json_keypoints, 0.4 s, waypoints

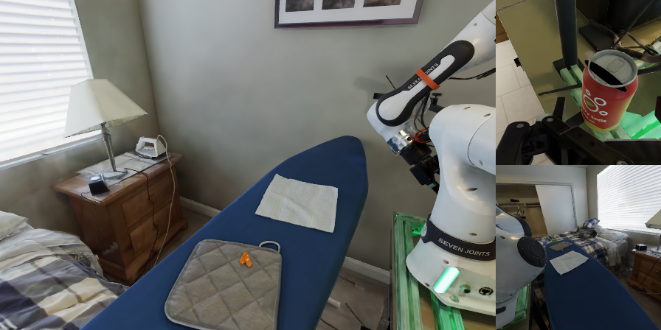R -33 -259 39, -72 40 -57, 49 87 -1, 87. Camera 209 596 434, 41 -80 -43, -89 -46 -1
{"arm": {"points": [53.9, -306.5, 107.0, -58.9, -305.9, 39.3, -6.5, -212.1, 38.2]}}

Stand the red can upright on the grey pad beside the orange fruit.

{"arm": {"points": [15.8, -279.5, 70.3, -96.4, -279.0, 1.8, -44.4, -185.1, 1.5]}}
